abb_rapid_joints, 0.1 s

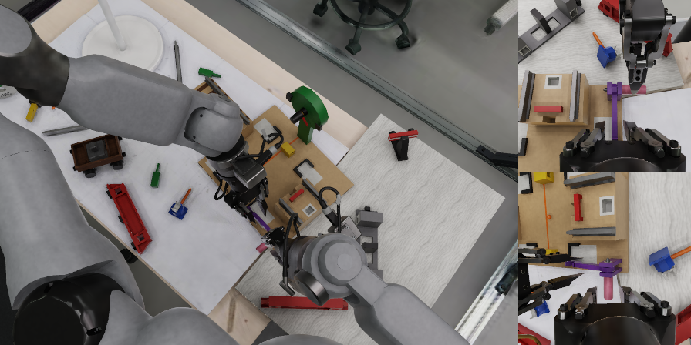R joints -11 70 -52 113 144 6 71, 273 162 63, 3 44 -90, -15 -88 -44, 31. L joints 128 24 -61 -115 -33 11 39, 310 218 50, -5 -37 -93, -99 16 -1, 25. Camera 91 35 1016, 29 24 -93, 64 -77 0
T_ROB_R: MoveAbsJ [-11.1,70.0,-52.0,113.1,143.8,6.0,70.9], vmax, fine, tool0;
T_ROB_R: g_MoveTo 31.0;
T_ROB_L: MoveAbsJ [127.5,23.7,-60.6,-114.6,-32.7,10.8,38.6], vmax, fine, tool0;
T_ROB_L: g_MoveTo 25.3;

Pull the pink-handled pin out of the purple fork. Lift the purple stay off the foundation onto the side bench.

T_ROB_R: MoveAbsJ [-11.3,70.4,-52.8,112.4,143.5,6.2,70.3], vmax, fine, tool0;
T_ROB_R: g_MoveTo 30.3;
T_ROB_L: MoveAbsJ [128.5,24.4,-60.8,-114.5,-32.8,11.0,37.6], vmax, fine, tool0;
T_ROB_L: g_MoveTo 24.4;
